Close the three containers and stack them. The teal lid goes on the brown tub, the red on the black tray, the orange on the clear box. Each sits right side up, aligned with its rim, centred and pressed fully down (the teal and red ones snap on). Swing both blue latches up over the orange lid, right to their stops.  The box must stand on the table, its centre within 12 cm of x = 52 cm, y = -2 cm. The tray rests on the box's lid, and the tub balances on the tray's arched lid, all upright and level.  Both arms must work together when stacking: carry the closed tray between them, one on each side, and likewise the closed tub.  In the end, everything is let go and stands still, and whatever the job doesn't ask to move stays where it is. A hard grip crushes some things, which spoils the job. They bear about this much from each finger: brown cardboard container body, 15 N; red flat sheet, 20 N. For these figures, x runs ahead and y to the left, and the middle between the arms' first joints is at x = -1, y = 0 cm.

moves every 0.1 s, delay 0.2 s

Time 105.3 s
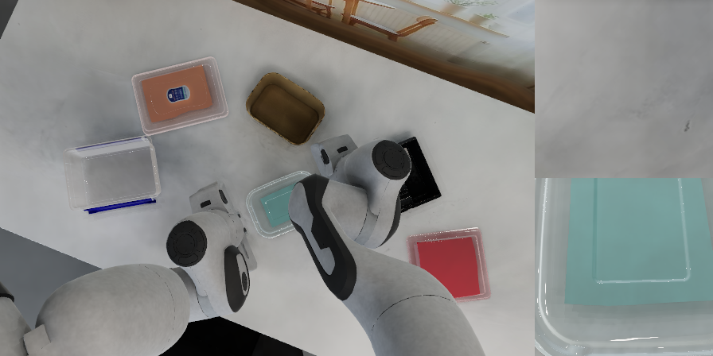C585 R531736265477597489463502593021e536606185 L483735247522597509461500592024e436594214

R504513509503499499500 L506515504
R505511509503499499500 L506513504
R505509510503499499500 L506510503
R505508510503499499500 L506509503
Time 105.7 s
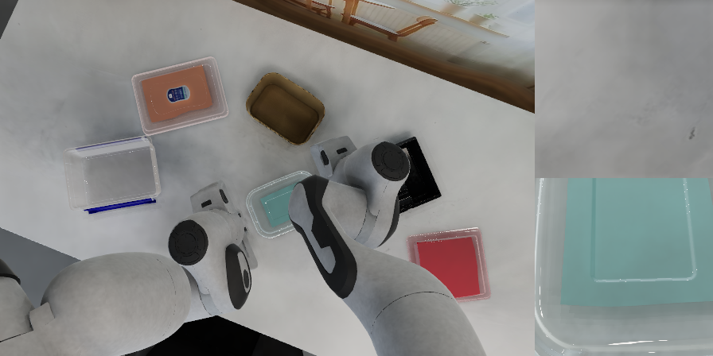C585 R531738265476596489463501593021e537607186 L483738247522597509461501592024e436596217

R506508509503499499500 L506508503
R505508509 L505508503
R505508509 L505508503
R505508509 L505508503
R505508509 L505508503
R505508509 L505508503
R504508507 L505508503
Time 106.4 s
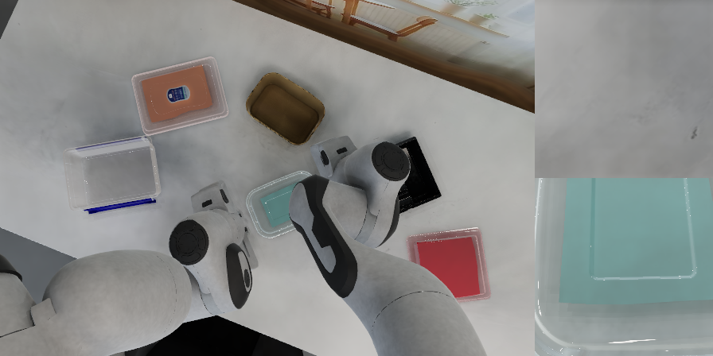C585 R531738266476597490462500593021e537607186 L484738247522597509461501592024e436596218

R503506505 L505508503
R502504503 L505508503
R501501502 L504508503
L503507502
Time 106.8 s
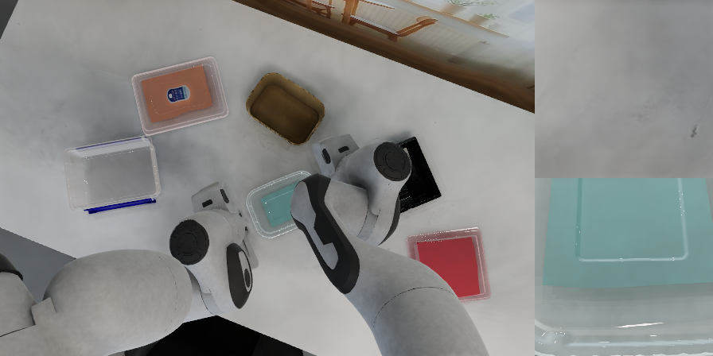C585 R532740267476597491462499593021e538609187 L484738247522597509461500592024e436597219

L502505501
L501502501
hold
hold
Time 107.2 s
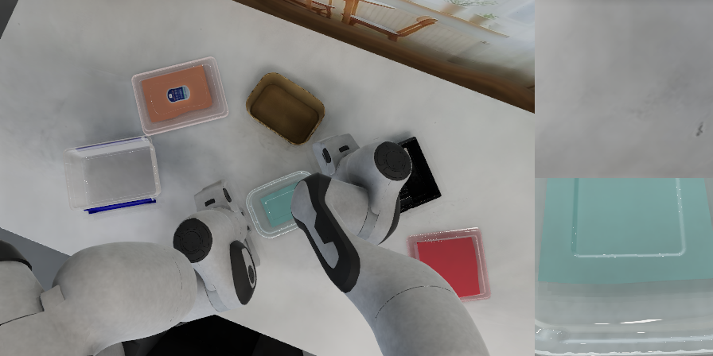C585 R532740268476597492462499593021e538609187 L485740248522597509461500592024e436598221

R498500499 L502499501
R496500499499500498500 L503500501
R495500498 L505500502501501500500
R494500497 L506501501
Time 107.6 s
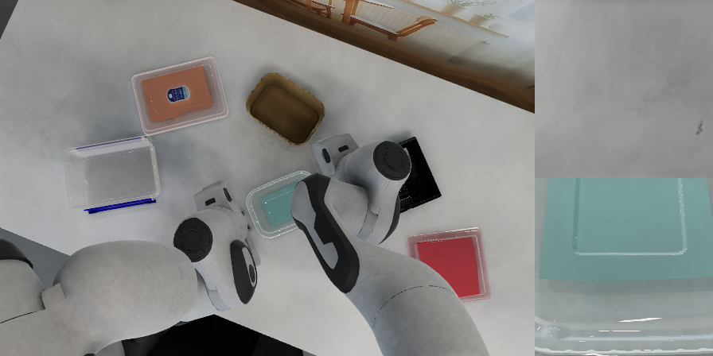C585 R532740268476597492461499592021e538609187 L485740248522597509461500592024e437599221

R495500497 L505501501
R497499497 L503501500
R499499496
R499499496499502498500
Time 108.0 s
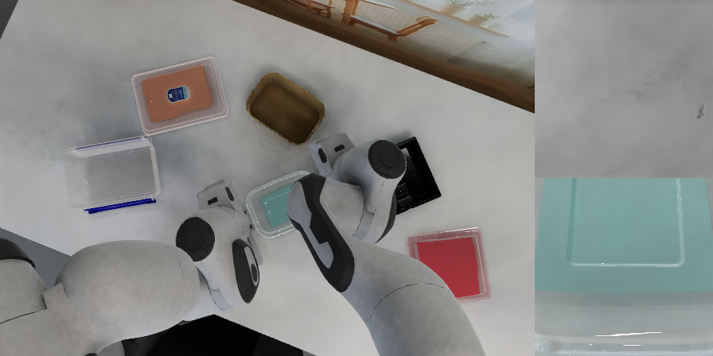C585 R531740268477597491460499592021e537609188 L486740248523597509462500592024e437599221

R499499496499502498500
R499499497499502498500
R499499497
R499499497
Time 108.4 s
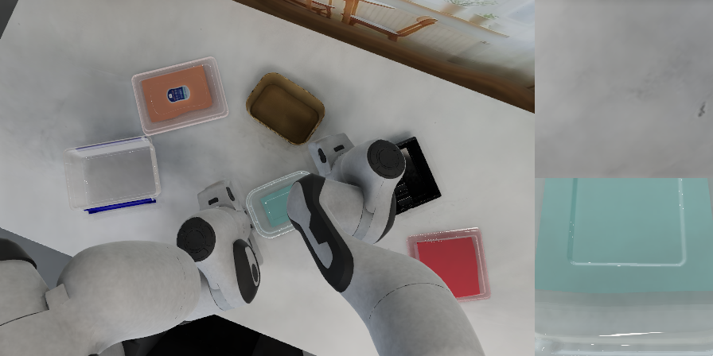C585 R531740268478597491459499591021e537609188 L486740249522597510462500592024e437599221

R499499497
R499499497
R499498497
R499499497
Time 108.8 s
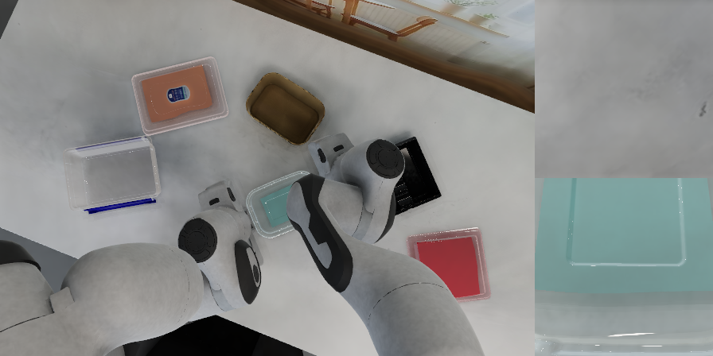C585 R531740268478597491460500592021e537609188 L487740248522597510462499593024e438599220

R499499497
R499499497
R499499497
R498498496 L502500500
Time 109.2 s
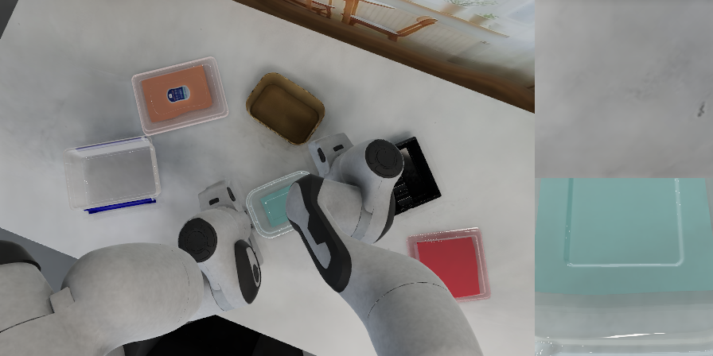C585 R531740268479597491461500592021e536609188 L487740249522597510462499592024e438599220

R496498496 L503500501
R495498495500501500500 L504500502
R494498495 L505499502
R493498494 L505499501
R492498494 L506498501
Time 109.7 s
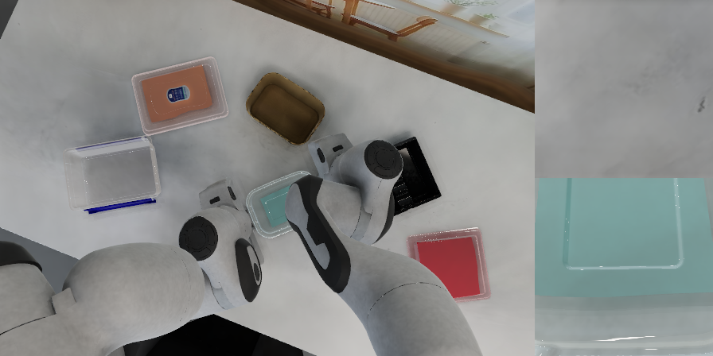C585 R531740267479597491462500593021e536609188 L487741249522597509462500592024e439599219

R493498495 L505498501
R494498495 L505498500
R492495494 L507495501
R491492494 L508492502
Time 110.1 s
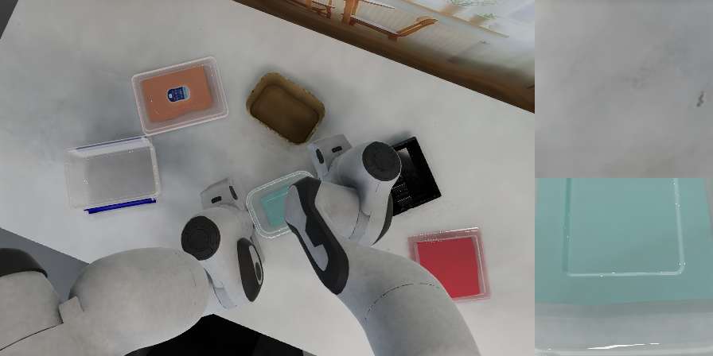C585 R530740267479597492462500593021e536608188 L487741249521597510462499593024e441599217

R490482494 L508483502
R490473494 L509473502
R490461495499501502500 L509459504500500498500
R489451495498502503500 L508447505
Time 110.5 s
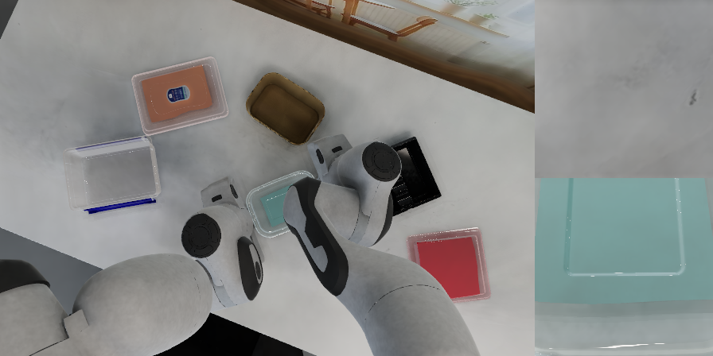C585 R531738268480598492462499593021e535606187 L487740250521597509463499593024e442597212

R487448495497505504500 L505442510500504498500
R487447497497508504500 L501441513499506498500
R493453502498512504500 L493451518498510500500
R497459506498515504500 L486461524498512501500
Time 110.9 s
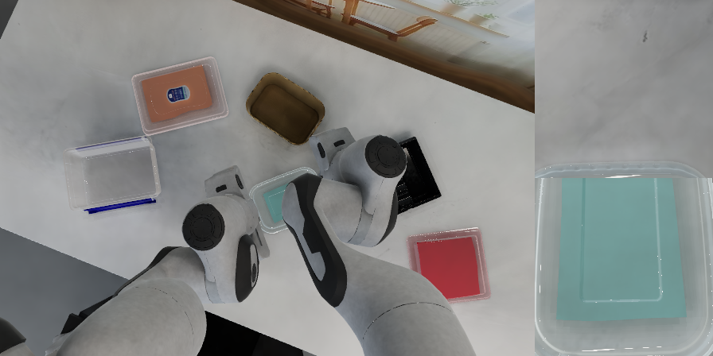C585 R529726269480598494466499594021e532601183 L492726256524597509468499595024e440590202

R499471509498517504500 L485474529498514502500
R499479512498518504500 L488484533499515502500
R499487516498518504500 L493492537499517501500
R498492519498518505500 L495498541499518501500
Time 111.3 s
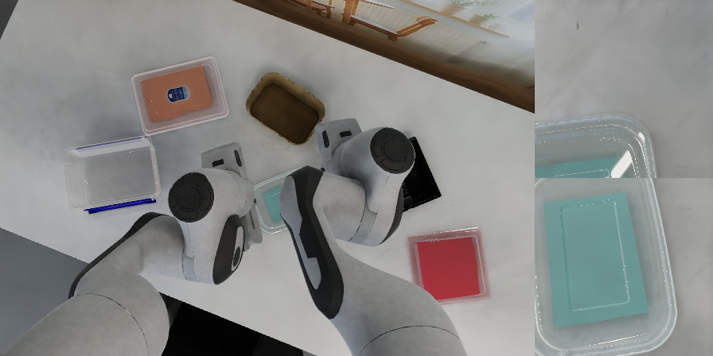C585 R529717272480598497480499598021e530596179 L489716265525597506480499598024e433585199

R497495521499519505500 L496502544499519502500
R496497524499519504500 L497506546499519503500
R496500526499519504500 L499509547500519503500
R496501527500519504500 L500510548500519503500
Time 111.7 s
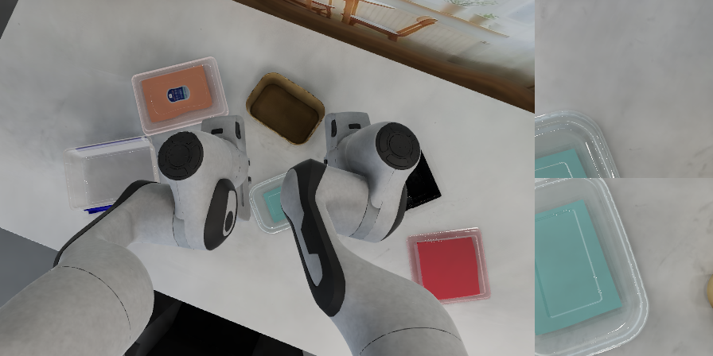C585 R530714276480598500499499600021e529596180 L488712277526596501498500600024e432586204

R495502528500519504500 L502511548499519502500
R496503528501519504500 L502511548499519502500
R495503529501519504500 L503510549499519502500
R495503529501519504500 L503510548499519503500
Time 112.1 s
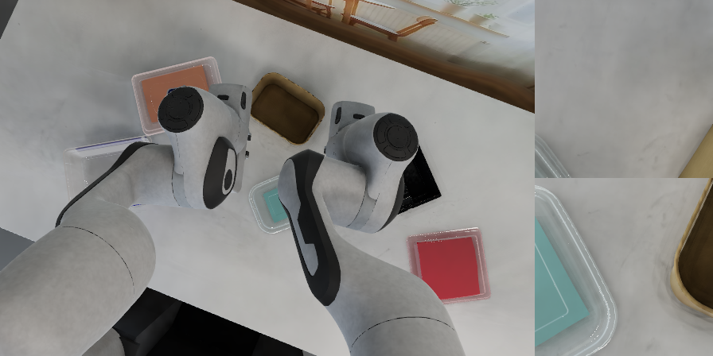C585 R529714282480598504517499599021e528598182 L488713290526596497517499599024e434591211

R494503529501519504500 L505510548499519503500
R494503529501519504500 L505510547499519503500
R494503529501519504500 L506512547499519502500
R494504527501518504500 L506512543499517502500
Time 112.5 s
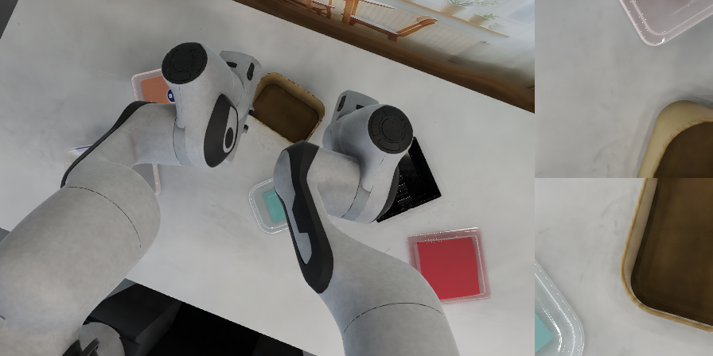C585 R527714288481598509535498594021e526600185 L489713303525597492535499594024e436597219

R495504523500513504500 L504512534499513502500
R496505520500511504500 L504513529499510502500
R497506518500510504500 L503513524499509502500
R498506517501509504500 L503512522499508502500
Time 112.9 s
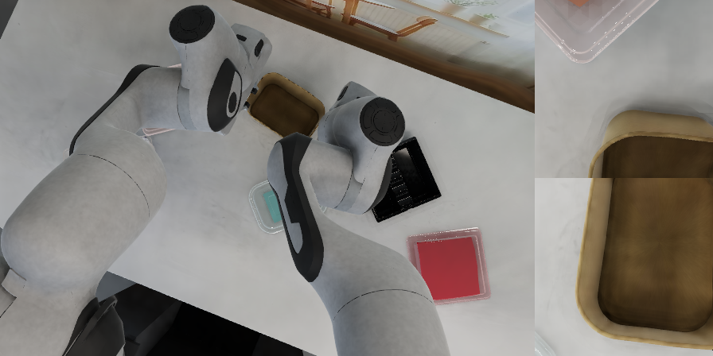C585 R526714293482598512548498588022e525602188 L490714314524597489548498588024e437603225

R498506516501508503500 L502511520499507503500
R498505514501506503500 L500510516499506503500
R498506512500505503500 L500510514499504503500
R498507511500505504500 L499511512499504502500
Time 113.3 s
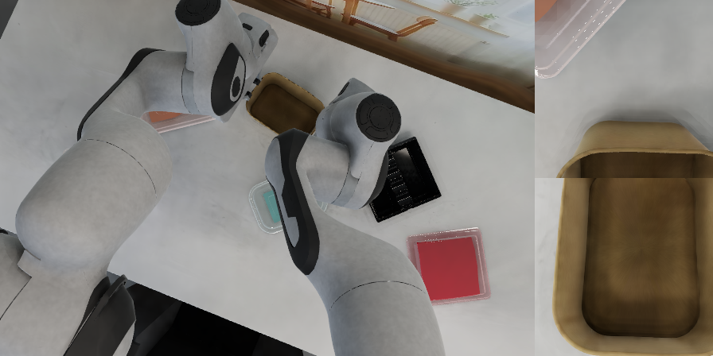C585 R526715295483598513554498584022e524604189 L491715318523597487554498584024e438608229

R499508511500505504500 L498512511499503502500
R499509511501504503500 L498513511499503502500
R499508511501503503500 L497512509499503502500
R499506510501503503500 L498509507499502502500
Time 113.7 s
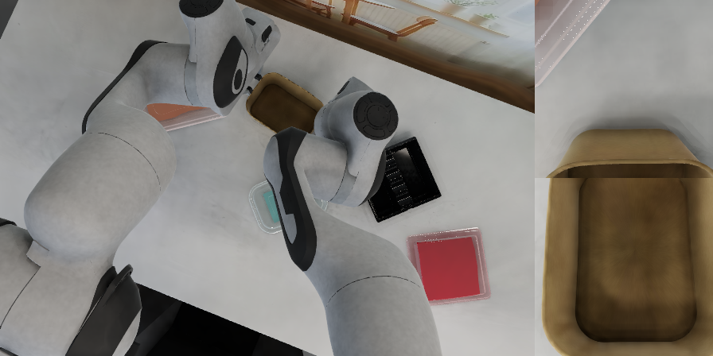C585 R525717296483598514557498582022e524605190 L491717321522597487557498582024e439610231

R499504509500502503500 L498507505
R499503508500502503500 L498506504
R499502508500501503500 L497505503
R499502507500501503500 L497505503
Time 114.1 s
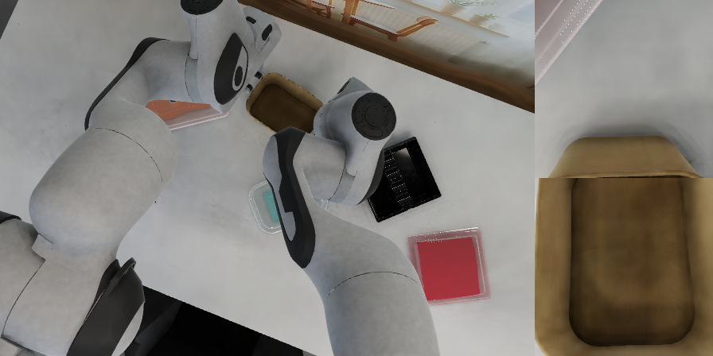C585 R525718297484598514558498582022e524606191 L492718322522596486558498581024e439612232

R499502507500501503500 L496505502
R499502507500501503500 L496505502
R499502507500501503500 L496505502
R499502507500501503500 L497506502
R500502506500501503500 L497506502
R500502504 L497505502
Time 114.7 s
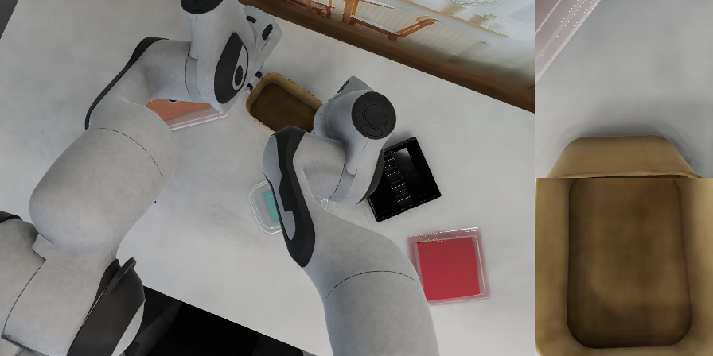C585 R525718298483597515558498581022e524606191 L492718322522597486559498581024e439612232

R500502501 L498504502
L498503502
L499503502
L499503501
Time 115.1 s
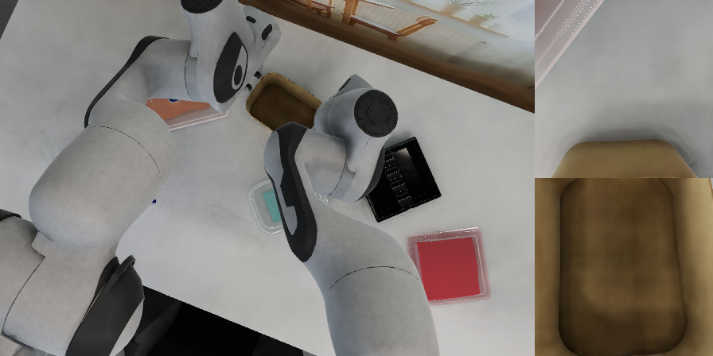C585 R525718299482597515560498580022e524607192 L491718322522597486559499581024e438613233

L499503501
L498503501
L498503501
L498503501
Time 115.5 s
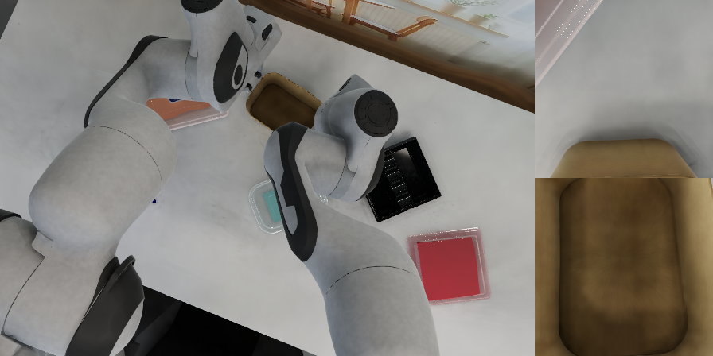C585 R525718299482597515560499580022e524607192 L491718322522597486559498581024e438613233

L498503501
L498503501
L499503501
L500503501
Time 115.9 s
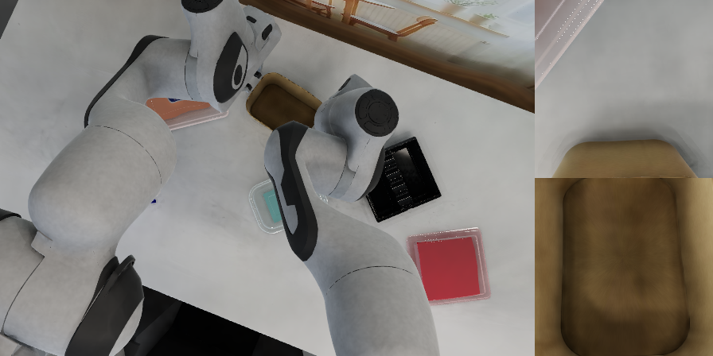C585 R525718299481597515559499581022e524607192 L491718322521597486560499580024e438613233

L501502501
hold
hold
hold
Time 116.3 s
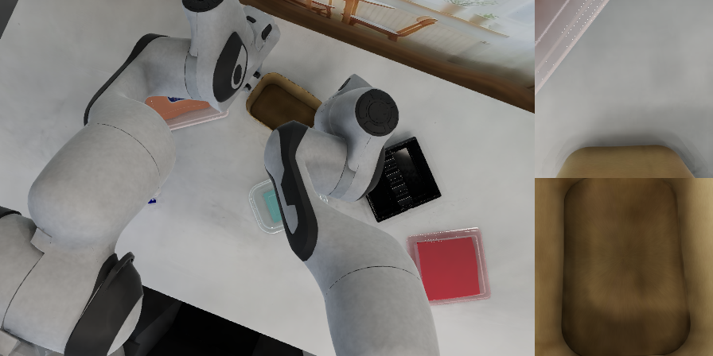C585 R525718299481597514559499581022e524607192 L491719323521597485559500581024e438613234

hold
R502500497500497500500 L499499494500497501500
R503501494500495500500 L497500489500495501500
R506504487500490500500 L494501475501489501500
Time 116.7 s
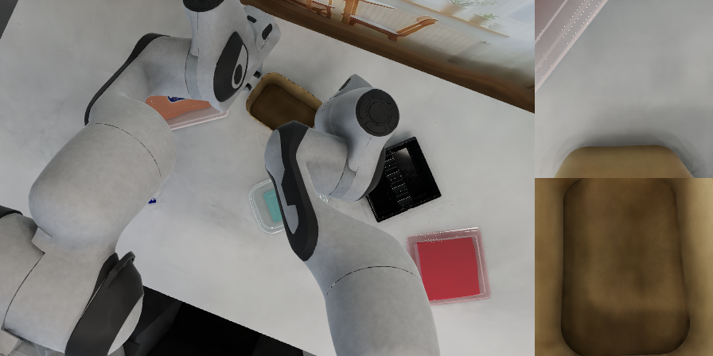C585 R525718299481597514558499581022e524607192 L491719323521597485558500581024e438613233

R507506481500485501500 L491502462501485500500
R508509475500482501500 L489500449502481500500
R509510472500480500500 L487497440501479499500
R507509473500481500500 L486493441501480499500
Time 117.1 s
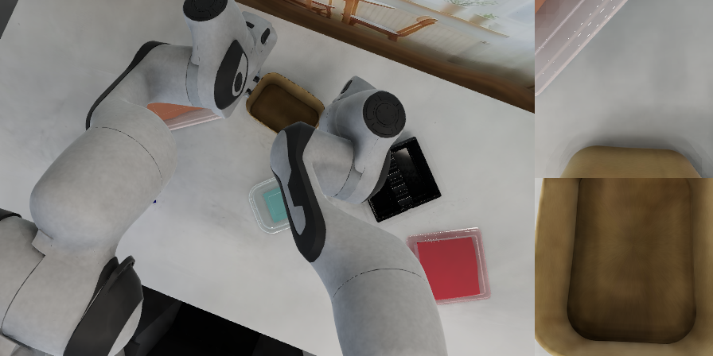C585 R528720296479597512548500588022e526607191 L490722318521597487549501587024e438610231

R506508474500481499500 L484492439502480499500
R504507474500480499500 L483492439502479499500
R504507475500481498500 L482493440502479499500
R504507474500480498500 L482494439502479500500
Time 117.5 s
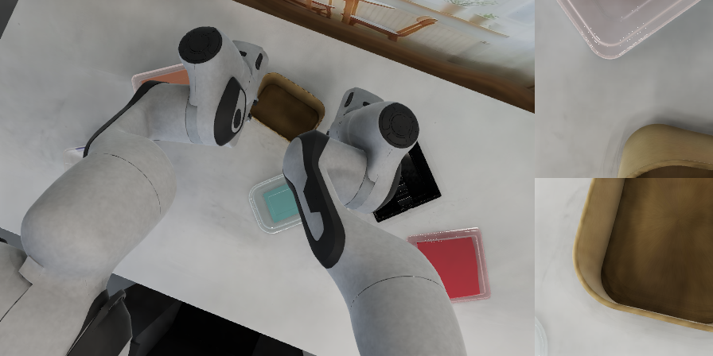C585 R531723290475597508531500595022e530607189 L490723305523597491531502595024e438603224

R504507474500480498500 L482494438502479500500
R504506475500480498500 L483494440502479500500
R503506475500480498500 L483494439502479500500
R503507476500479497500 L483494439502479500500
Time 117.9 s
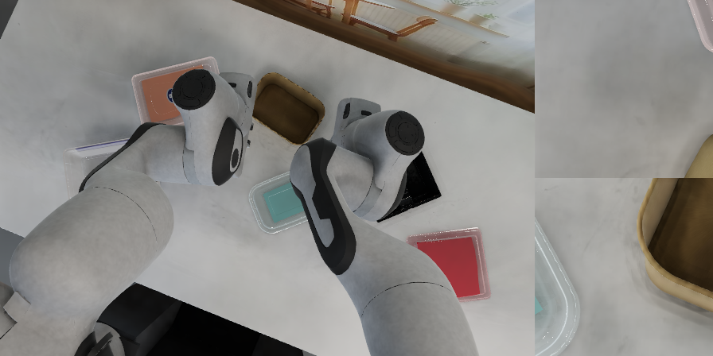C585 R532726284474596504512500599022e533607188 L488723291523597495513502599024e437596217

R502507476500480497500 L483494439503479500500
R501507476500480497500 L483494439503479500500
R500507477500480498500 L484494439503479500500
R500507478500480498500 L483494442502480500500
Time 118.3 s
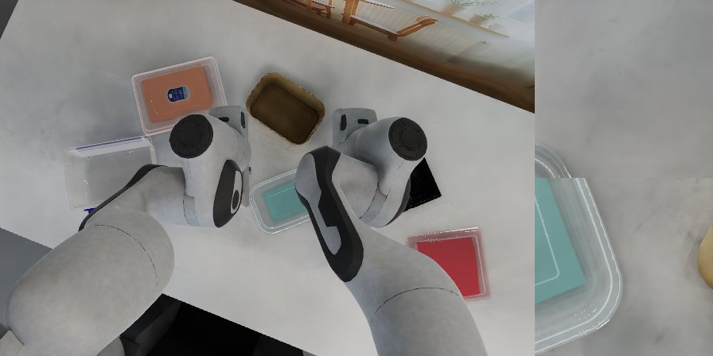C585 R534728279474597499493499600022e535607187 L488724276524597500494502600024e437591210

R499504482500485498500 L483494456502485500500
R499504484500487498500 L482494462502487501500
R498504486500489498500 L482494468503488501500
R498504486500489498500 L483494470503488501500
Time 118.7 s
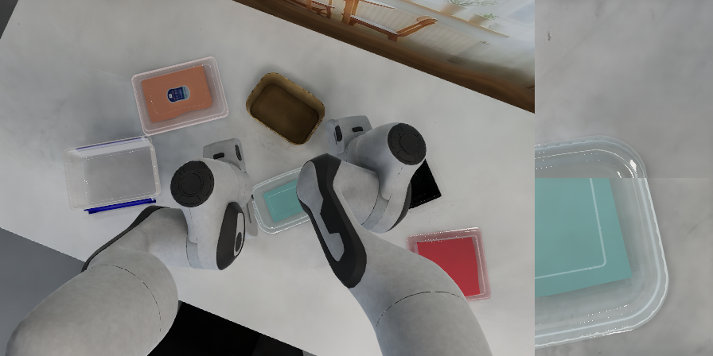C585 R534730275474596495478499598022e537606186 L488724263524597503479502598024e436588204

R498503487500490498500 L484495472503489500500
R499503488500492498500 L484495475503491500500
R499502490500494497500 L483495480503493501500
R499502490500494497500 L482495483503494501500
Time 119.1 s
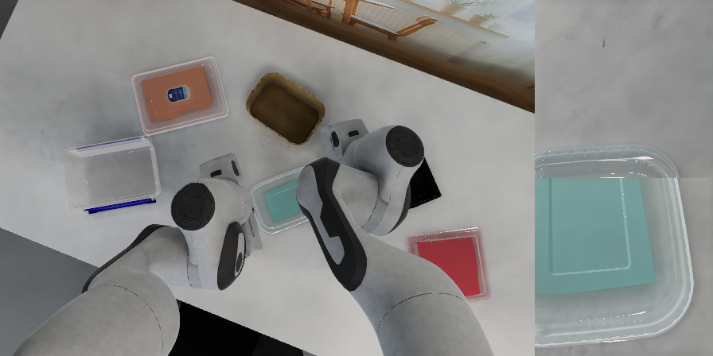C585 R534731273474596493470498595022e537606186 L489724257524597505470502595024e436587201

R498502490500494497500 L482494484503494501500
R498502490500494498500 L483494483503494501500
R498501490500494498500 L483495483503494501500
R499501491500495498500 L483495484503494501500
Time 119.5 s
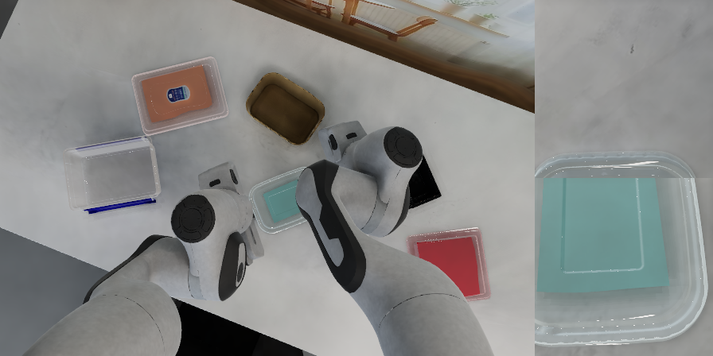C585 R533731272475597492466499594022e537606185 L489724254523597506467502594024e436587200

R499501492500496498500 L483495487503495501500
R500500493500497498500 L482495490503496501500
R499500493500498498500 L482494492503497501500
R499500493500498497500 L482494493503497501500
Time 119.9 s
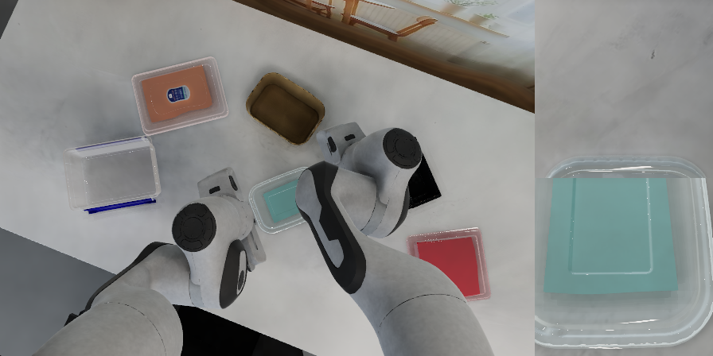C585 R533732272475596492463498593022e537606185 L489724252523597507464502593024e437586199

R499500493499498497500 L482494493503498501500
R499500493499498497500 L482495493503498501500
R499500494 L482495493503498501500
R499500494 L482495493503498501500
R499500495 L482495493503498501500
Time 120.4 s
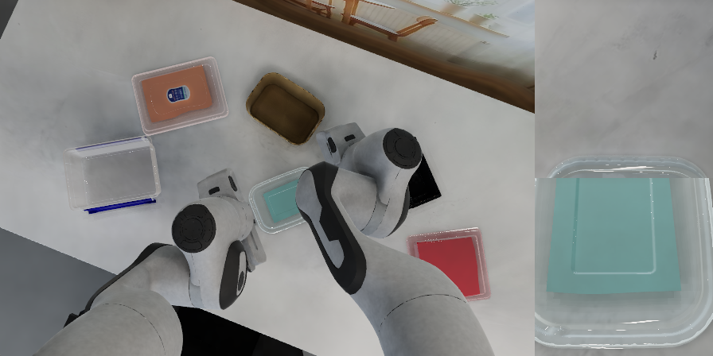C585 R534732271475596492463499593022e538606185 L489724251523597507464502593024e436586199

R499500495 L482495494503498501500
R499500495 L484495493502499501500
R499500495 L486496494
R499500495 L487497495
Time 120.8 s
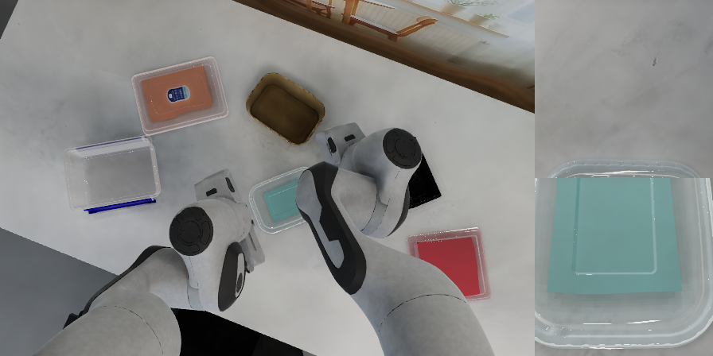C585 R534732271475596492463499593022e538606185 L488724251523597508462501593024e436586198

R499500495 L488498495
R499499496 L488498495
R499498497 L488498495
R500497498 L488498495
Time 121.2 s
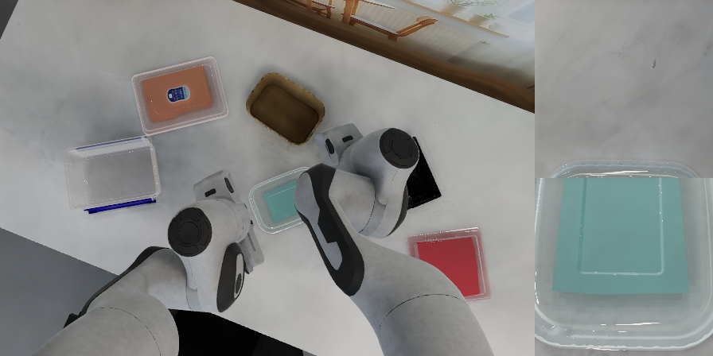C585 R533732270477597490461500592022e537606185 L487723251523597508462501593024e436586198

R500497499 L488498495
R501497499 L488498495
R501498499 L489498496
R501498499 L492498497
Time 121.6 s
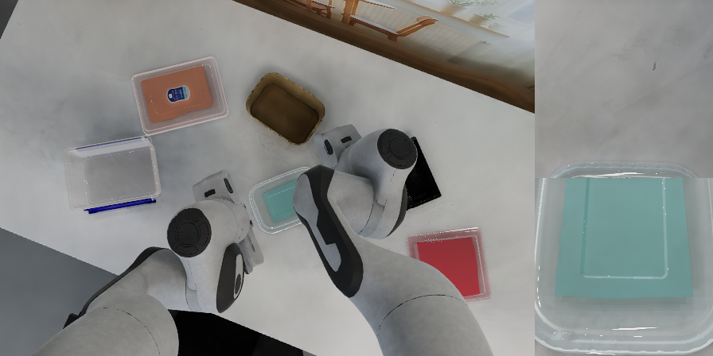C585 R533732270477597490461500592022e537606185 L486723251523597508462501592024e435585198

R501498499 L495498499
R500498499 L497499501
R500498500 L498499501
R500498500 L499500502
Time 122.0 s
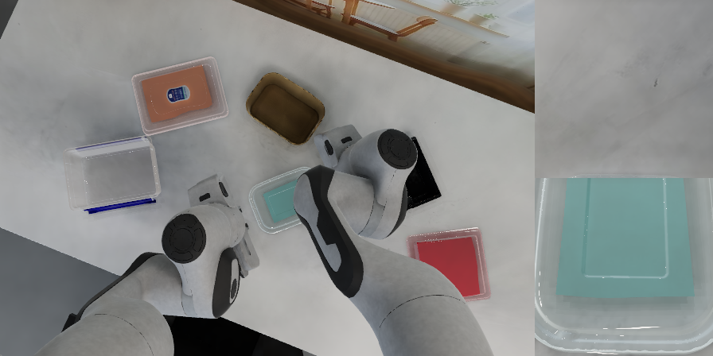C585 R533732270477597490461500592022e537606185 L485723249522597509461500592024e434585197

L499500502
L499500502
L499500502
L499500502
L499500502
hold
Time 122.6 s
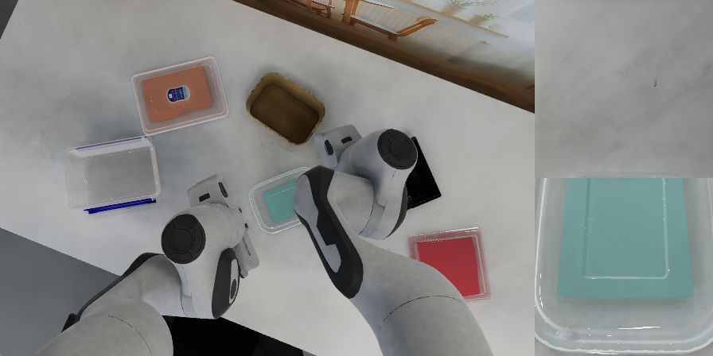C585 R533732270477597490462500592022e537606185 L485723250522597509462500592024e434585197

hold
hold
L500502501501500501500e501501501
L498505503e502503506
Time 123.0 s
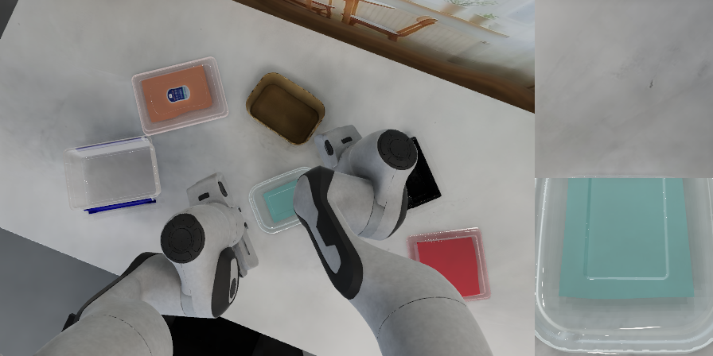C585 R533732270478597490462500592022e537606185 L484723250522597510462500593024e434585197

L497510505501500503500e502505513
L497517506501500504500e502509521
L498523506500499504500e501512530
L501526504499498502500e501515536
L505527500498498500500e499516539
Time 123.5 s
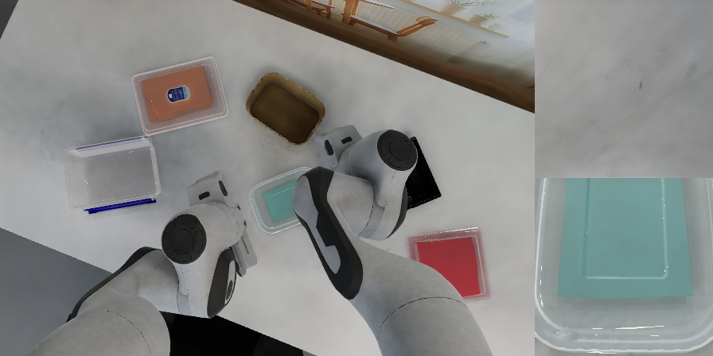C585 R533732270478597491462500592022e537606185 L483724251520597512464496593024e434586200

L509524496497498498500e497516538
L511521494497498496500e495515534
L510516494497498496500e496512527
L508512495497498497500e497509520
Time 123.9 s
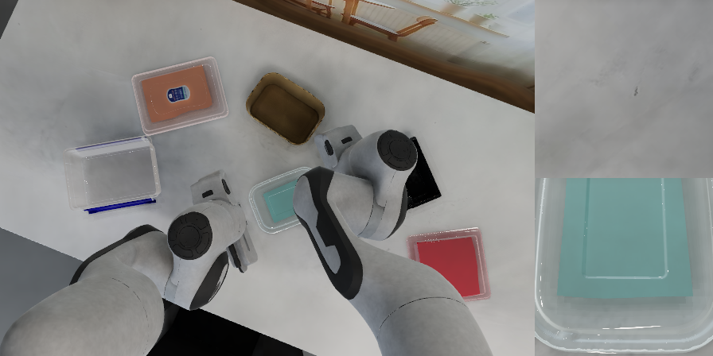C585 R533732270478597491462500592022e537606185 L484729252520597511464497593024e433588207

L506508496498498498500
L505506497498498498500
L505506498498498498500
L504506498498498498500
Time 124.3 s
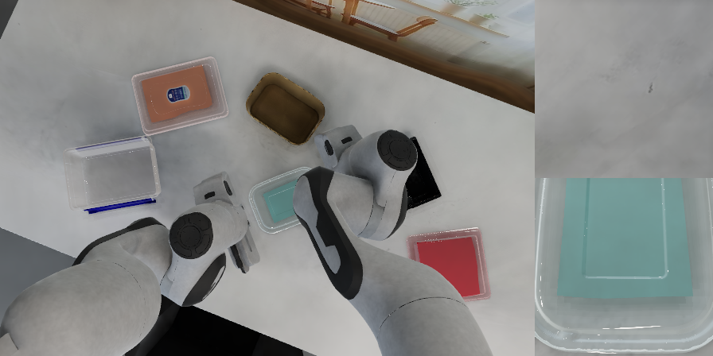C585 R533732270478597491462500592022e537606185 L485730251521597510464498593024e432589211

L503506498
L503506498
L503507498
L503507498
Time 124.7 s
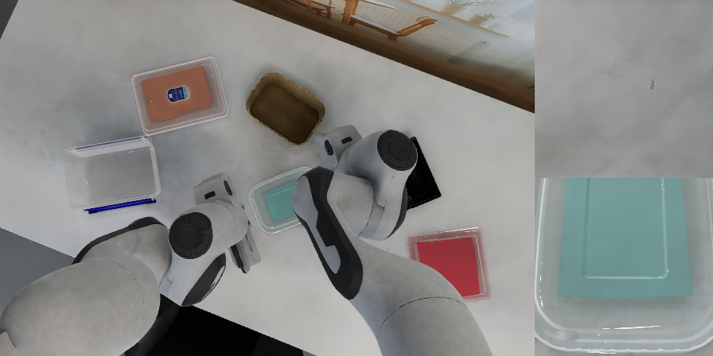C585 R533732270478597491462500592022e537606185 L486730251522597510464499593024e432590211

L503507497
L503507497
L503507497
L503506498
L503506498
L502506499
L502505499
